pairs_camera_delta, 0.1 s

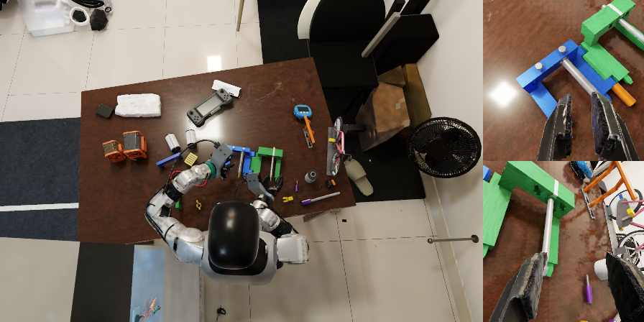R 127 66 1033, 42 -69 59, 77 -8 -63, 56. L -40 5 1028, 63 -24 74, 59 76 -26, 20. Camera 1078, -1 -31 -95

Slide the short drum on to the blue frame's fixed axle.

R: position x=+21 y=-20 z=-8 rotation rx=+6.5 ry=-10.1 rz=-4.2 grip=+1 | L: rotation rx=-0.1 ry=+0.0 rz=+0.0 grip=+1
